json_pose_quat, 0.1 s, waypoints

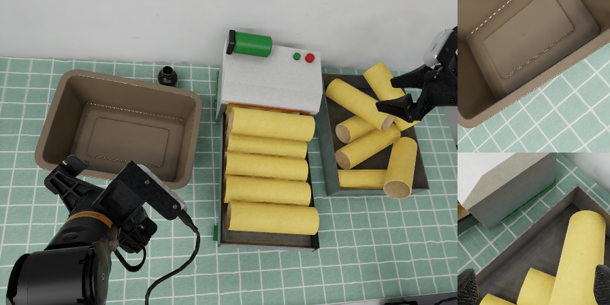R 456 -247 208, 37 46 -81, 74 -67 -4, 74. L 266 289 234, 53 -1 -85, -61 -70 -37, 99. Camera 156 206 733, 31 -19 -93, -7 -98 17
{"right": {"position": [0.456, -0.247, 0.208], "rotation": [0.141, -0.872, -0.380, -0.276], "gripper": 0.074}, "left": {"position": [0.266, 0.289, 0.234], "rotation": [0.102, -0.885, 0.375, -0.256], "gripper": 0.099}}

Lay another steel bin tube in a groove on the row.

{"right": {"position": [0.463, -0.271, 0.196], "rotation": [0.147, -0.874, -0.373, -0.273]}, "left": {"position": [0.265, 0.289, 0.233], "rotation": [0.102, -0.885, 0.376, -0.256], "gripper": 0.100}}
